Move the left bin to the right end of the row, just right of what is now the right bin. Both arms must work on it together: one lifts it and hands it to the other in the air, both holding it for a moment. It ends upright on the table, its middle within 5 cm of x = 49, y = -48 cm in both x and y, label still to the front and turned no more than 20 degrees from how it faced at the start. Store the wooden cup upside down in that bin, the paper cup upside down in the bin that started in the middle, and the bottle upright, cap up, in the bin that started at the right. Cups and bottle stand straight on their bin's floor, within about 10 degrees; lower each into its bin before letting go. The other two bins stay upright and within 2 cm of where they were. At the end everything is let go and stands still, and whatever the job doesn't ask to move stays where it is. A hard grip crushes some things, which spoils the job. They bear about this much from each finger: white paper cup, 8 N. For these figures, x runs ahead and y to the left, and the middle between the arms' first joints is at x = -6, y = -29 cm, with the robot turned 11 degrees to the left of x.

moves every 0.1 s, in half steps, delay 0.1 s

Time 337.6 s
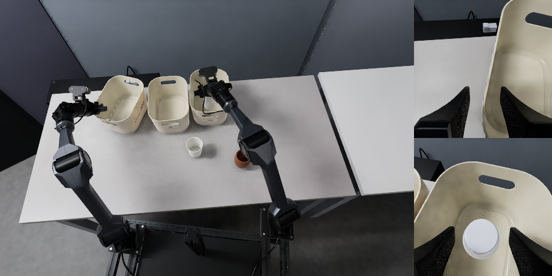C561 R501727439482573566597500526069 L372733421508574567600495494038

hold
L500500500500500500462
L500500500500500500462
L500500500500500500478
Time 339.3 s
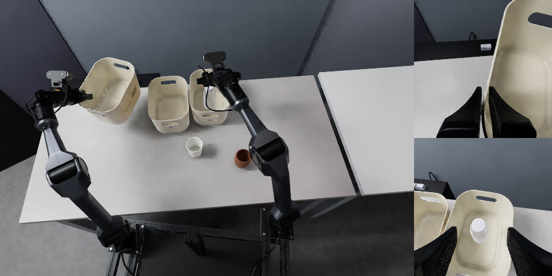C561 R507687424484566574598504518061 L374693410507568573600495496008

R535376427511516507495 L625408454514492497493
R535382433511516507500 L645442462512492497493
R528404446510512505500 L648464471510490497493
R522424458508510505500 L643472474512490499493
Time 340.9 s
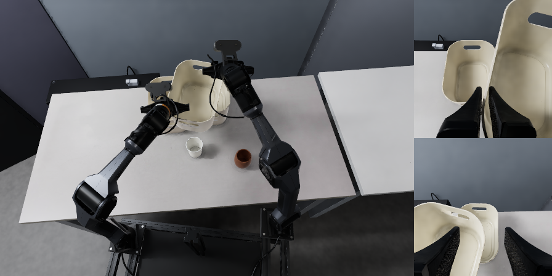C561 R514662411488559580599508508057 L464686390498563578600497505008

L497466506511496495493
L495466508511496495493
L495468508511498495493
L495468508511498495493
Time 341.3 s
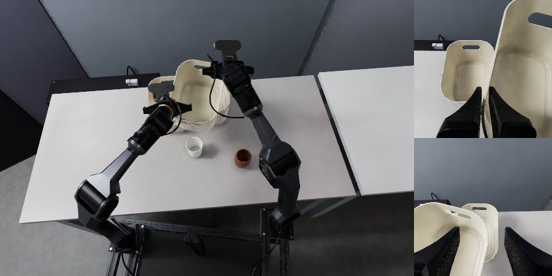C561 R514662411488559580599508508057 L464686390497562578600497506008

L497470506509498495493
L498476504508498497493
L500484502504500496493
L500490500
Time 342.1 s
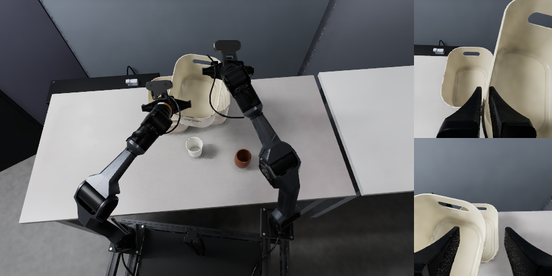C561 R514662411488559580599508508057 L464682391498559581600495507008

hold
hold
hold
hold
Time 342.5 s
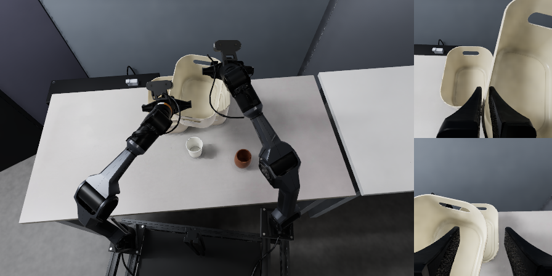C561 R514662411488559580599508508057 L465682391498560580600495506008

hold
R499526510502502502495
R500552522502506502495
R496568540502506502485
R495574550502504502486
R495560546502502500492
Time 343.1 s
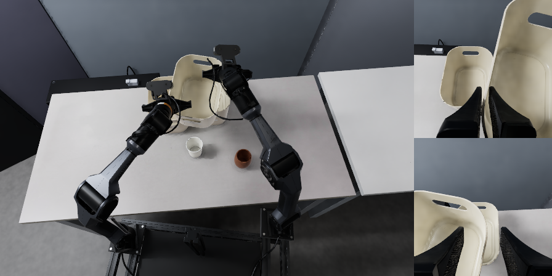C561 R513670414489558581599510506040 L465682391498560580600495506008

R500552540
R501536528
R504524519
R505516513
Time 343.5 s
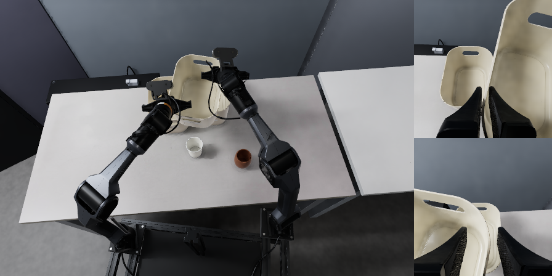C561 R513675417490558581599510506039 L465682391498560580600495506008

R505516511
R505516511
R505516511
R503514508
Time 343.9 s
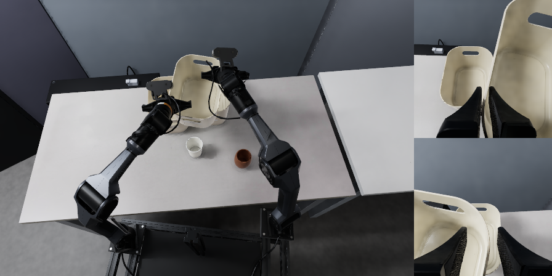C561 R513675418490557581599510506039 L465682391498560580600495506008

R501512506
R502506504
hold
hold
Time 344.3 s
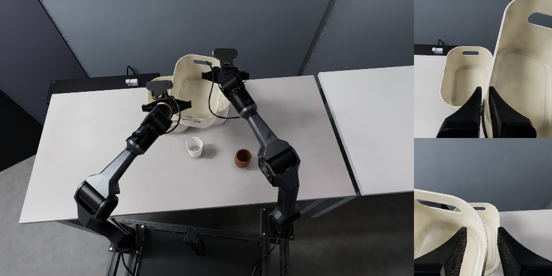C561 R513677419490558581599509505039 L465682391498560580600495506008

hold
hold
R498500498500498500461
R498500500500498502461
R500500500500500502477
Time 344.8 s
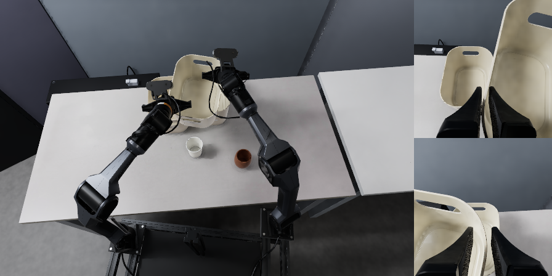C561 R513677419490558581599509506009 L464682391498559580600495506008

R500498498500500502492
R500500498500502504492
R500500498500502504493
hold
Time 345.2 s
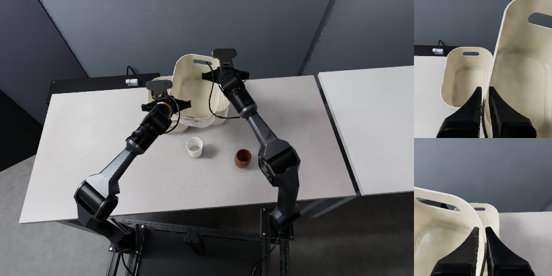C561 R513677419490558581599508507008 L464682391498559581600495506008

hold
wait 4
L500502498500498498538
L500502498500498498538
R500494500 L500504500500500504528
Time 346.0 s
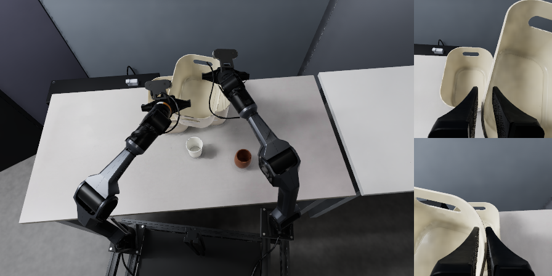C561 R514679419491559580599510504008 L464680391499558581599490508037

R496488500 L500512502497504510508
R496490500502496496493 L500514502497504510500
R496490500 L500514502497502510500
R496490500 L500514502497502506500
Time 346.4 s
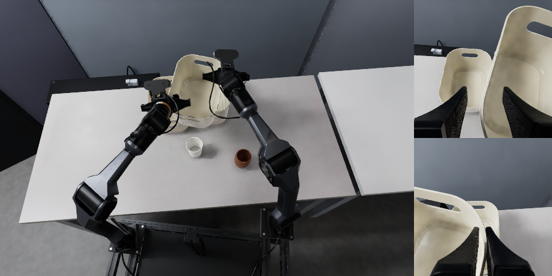C561 R514678419491559580599509504008 L464680391499558581599492507045

R496494500 L498512502
R496498500 L498510500
L498508500
L498508500
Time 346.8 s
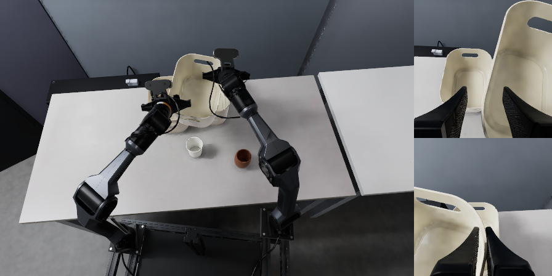C561 R514677419491558581599509505008 L464681391499558581600494506045

L498506500
hold
hold
hold
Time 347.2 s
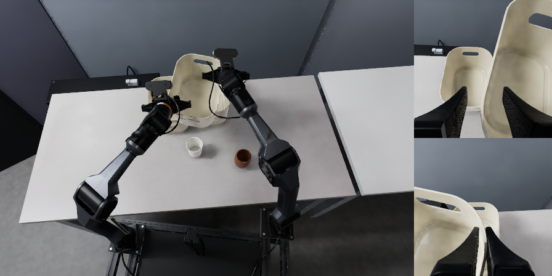C561 R514677419490558581599509505008 L464682391498559581600494506045

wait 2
L500478480503496492500
L502458458506494484500
R529500509 L524454420513506471500
R559500516498496500493 L545454392520518462500
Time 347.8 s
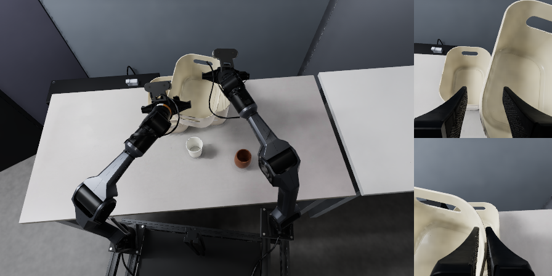C561 R514678419490559580599509506008 L465679385501557582599488507045

R606502529496494498493 L579492389521538468500
R637498534498494496493 L605522400521552476500
R655494538498492496493 L618562425506556499513
R659492538498492496493 L620584446494552518513
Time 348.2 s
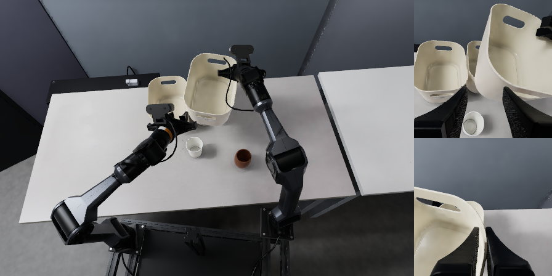C561 R534680425490562577599507508008 L479683369528549583595476482051

R657496538498490496493 L618596462487550531516
R655500540498490496493 L618610468482552536511
R649532541494490495493 L618612470480554534515
R641558540490490497493 L620606468483554530511
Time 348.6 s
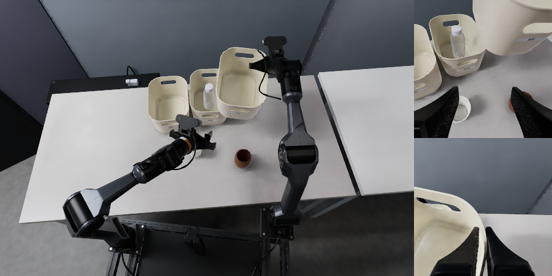C561 R561679432487563577599505512008 L497701364538563567590492457072

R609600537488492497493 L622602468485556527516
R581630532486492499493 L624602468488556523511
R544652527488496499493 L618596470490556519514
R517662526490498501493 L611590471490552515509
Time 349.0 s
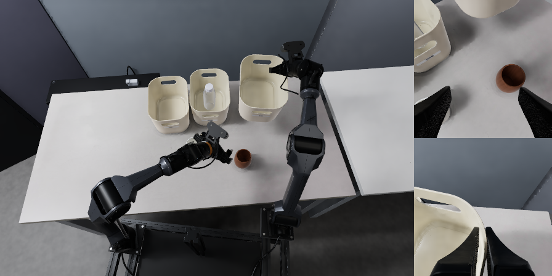C561 R577698437485569571599504516008 L516721360544576548573501431091

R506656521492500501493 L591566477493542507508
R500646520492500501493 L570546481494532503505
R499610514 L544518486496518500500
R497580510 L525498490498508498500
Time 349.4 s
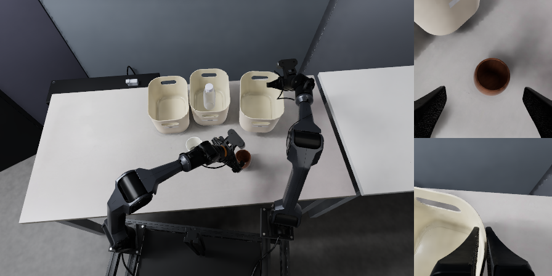C561 R578724440485573567599505516008 L527733358548580535557502418099

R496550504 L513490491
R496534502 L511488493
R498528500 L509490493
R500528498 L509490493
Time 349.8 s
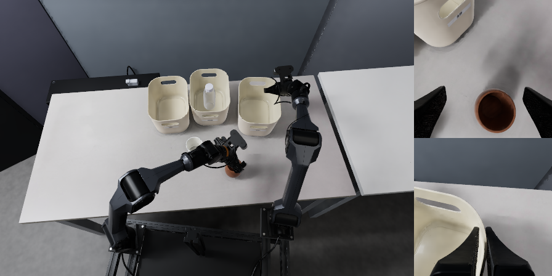C561 R577730441485572568599505516008 L528732358549580535557502418099

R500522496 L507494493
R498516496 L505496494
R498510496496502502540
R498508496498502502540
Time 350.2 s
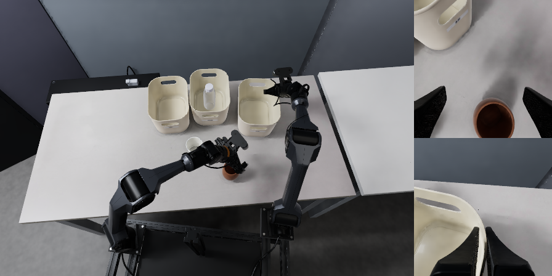C561 R577732441485572568599505516018 L529732357549580534556501417099

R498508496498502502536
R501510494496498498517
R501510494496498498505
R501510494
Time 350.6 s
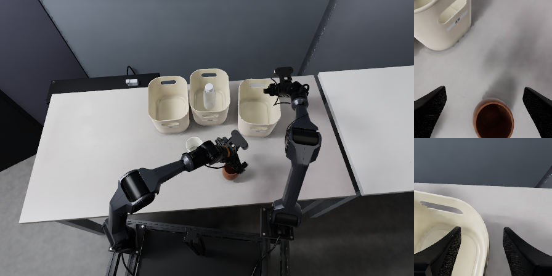C561 R577731441485572568599507515054 L529732357549580534556501417099

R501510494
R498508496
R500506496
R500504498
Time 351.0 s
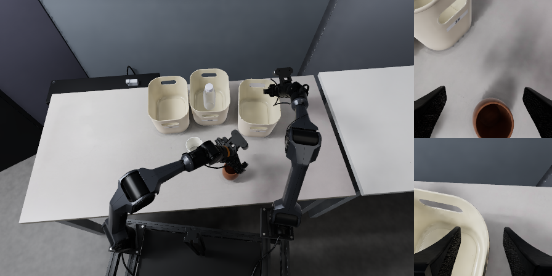C561 R577732441485572567599506515054 L529732357549580534557501418099

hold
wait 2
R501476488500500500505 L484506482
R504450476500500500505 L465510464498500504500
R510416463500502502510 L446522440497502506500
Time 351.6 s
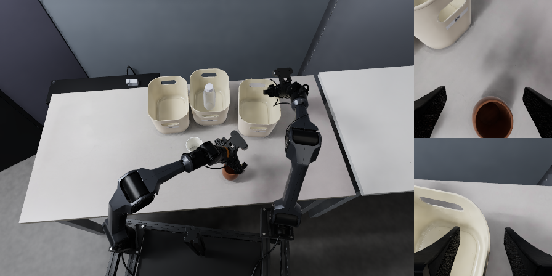C561 R576731439485573566598506517058 L527733354548581533557500418099

R517390455502502502508 L435528429497502506500
R518398458502504502508 L462550456
R517414468502504500505 L495566489
R512446483 L517572512504502500495
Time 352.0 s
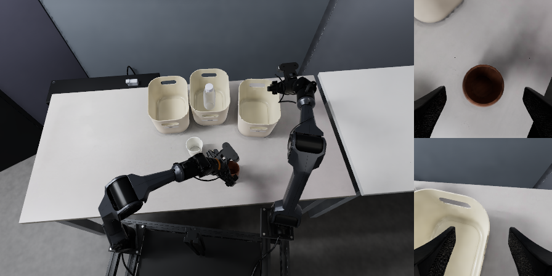C561 R578716433484573566598506517069 L520739346547583531557499418099

R509470493 L522576518504502500495
R508484499 L517562514
R508486501 L511544511
R508486501 L505522509
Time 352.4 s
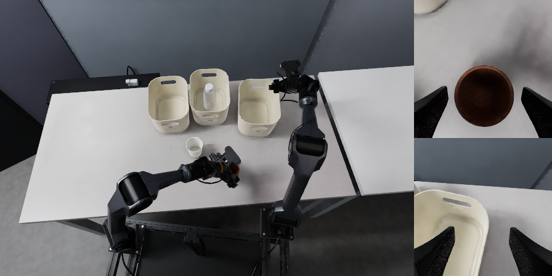C561 R578714432485574566598506517069 L523750348546583531557499418095

R508486501 L503510506
R508486501 L502506504
R506488503 L500506504
R502492502 L500506504
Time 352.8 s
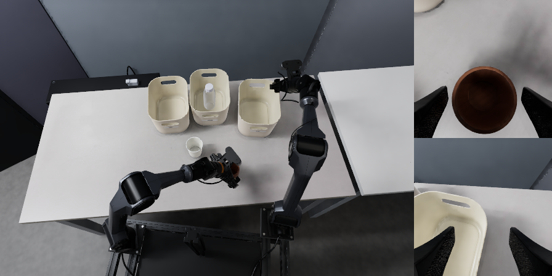C561 R579712432485573567599506515069 L523750348546583531557499418095

L500506504
L500506502
L498504502
L498504500
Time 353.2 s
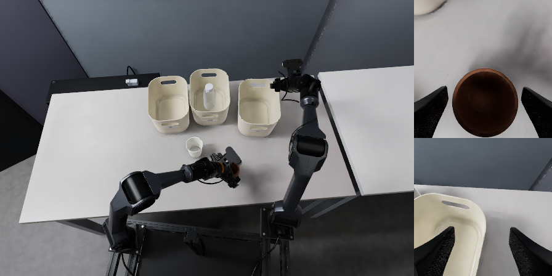C561 R579712432485573567599506515069 L524751348547582532556500417095

hold
L498502500
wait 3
L498502500500500500465
L498502500500500500465
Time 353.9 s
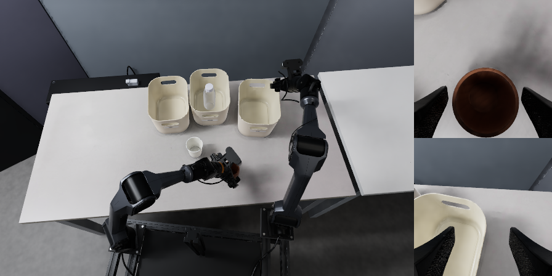C561 R579712432485573567599506515069 L524751348547583532556500417081

L500500500500500500480
L500500500500500500486
L500500500500500500486
L500500500500500500486
L500470500498498500490
L500440502496494500490
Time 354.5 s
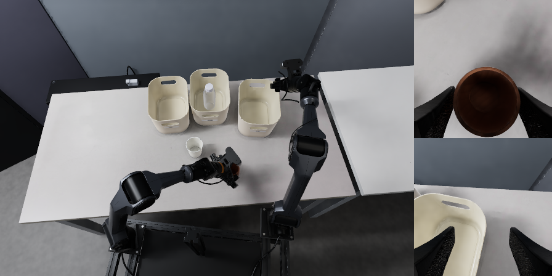C561 R579712432485573567599506515069 L523751348546583532556500417075

L497416508483476490490
L501400514472458477490
L502402518461444468490
L500412520453436465490
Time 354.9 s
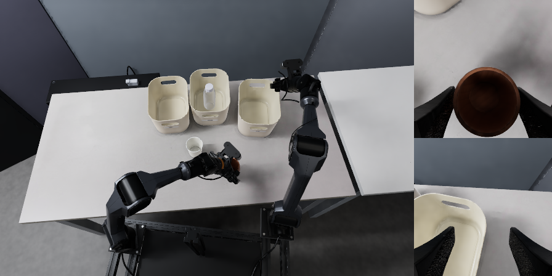C561 R579712432485573567599506515069 L523740349546584530569487429075

R481492488499500514500 L498416522451436465490
R462484476497500526500 L497416526449438465490
R434470457493502546507 L495416534447442463490
R413462443490504559507 L494416542446444462490
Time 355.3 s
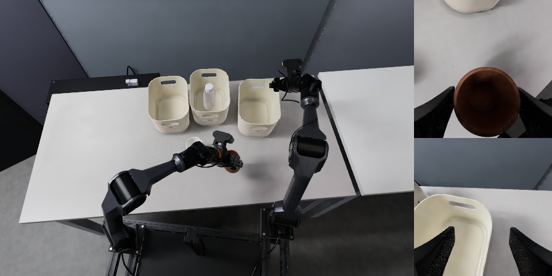C561 R574709429478572566598516515072 L521731354551583524584459465075

R400456436487504569508 L491416551444446460490
R392452431486504575505 L490418557444448458490
R388452430486502577508 L487424567444452456490
R386450430486502577506 L484430575442454454490
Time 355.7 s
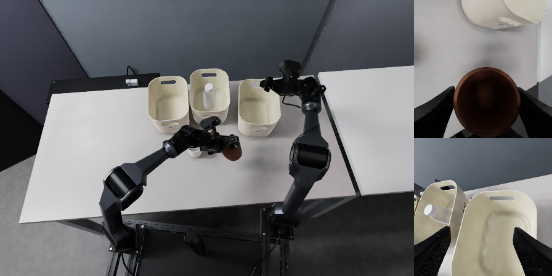C561 R558700418454562563585552510082 L519720364561577518577437507075

R384448430486500577508 L482432583443458450490
R382446430484500577505 L481428587445460448490
R388450434485498573507 L481426589447464444490
R396452437487498569505 L481422591450464441490
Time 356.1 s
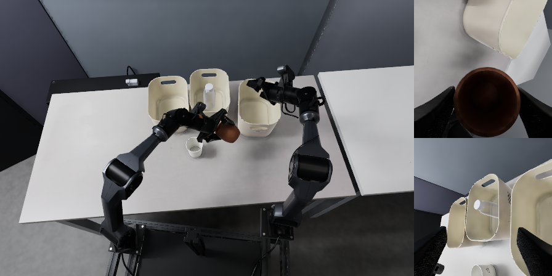C561 R541691407434544561557582503091 L515712379576563514552428546075

R418462452488498555500 L481420591452466437490
R437470464492498543500 L481418593454468433490
R464482478495498526500 L481418589460472434490
R483494488497500514500 L479418586464474434490
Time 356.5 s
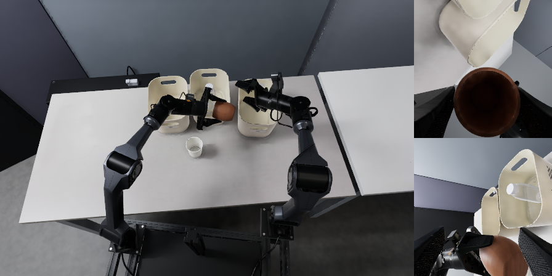C561 R530685401425528559535594500093 L511704396590539519514432572075

R492500495497500506500 L483428569475482445490
R492502495 L489436551483486454490
R494504497 L495452526493494471490
R496504498 L499462510498498482490
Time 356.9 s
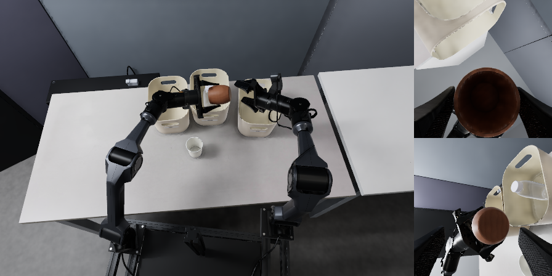C561 R529685400424528559534594499093 L508698406594520526490442581075

R498504500 L500468502501500490490
L498470500503500492490
L498470500503500492490
L498472500503500492490
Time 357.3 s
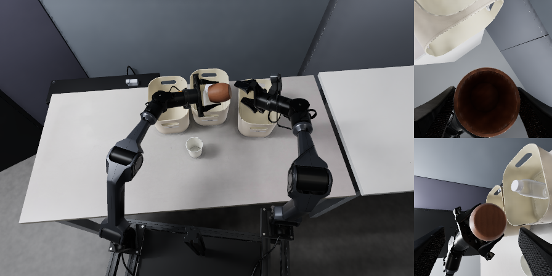C561 R529685400424527559533595498093 L509697407595519526489443581075

L498474498505502494490
L498482498
L500488496
L501494494
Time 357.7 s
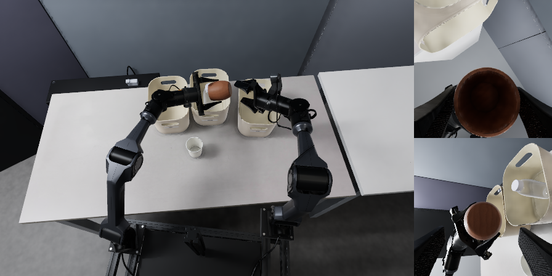C561 R529685400424527559533595499093 L509695407595516526487442581075

L500498496
hold
hold
hold
